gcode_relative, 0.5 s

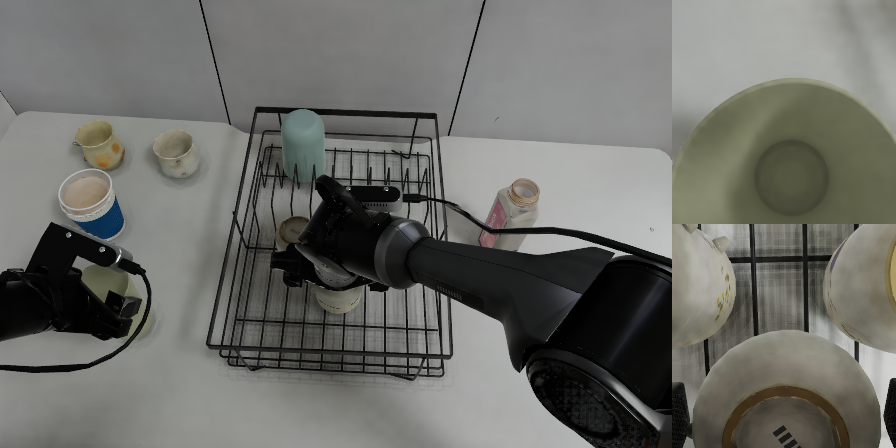R 319 -10 74, 29 1 -96, 0 -100 -1, 83. L 258 283 96, 51 -19 -84, -34 -94 0, 70. Camera 2 -28 686, 55 4 -84, 7 -100 0

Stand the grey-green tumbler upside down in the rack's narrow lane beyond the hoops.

T1 G91 G1 X3.3 Y6.9 Z54.3 A7.9 B5.3 C-3.1 S83.5
T2 G91 G1 X22.0 Y-7.4 Z51.1 A-13.3 B-1.0 C5.6 S56.9
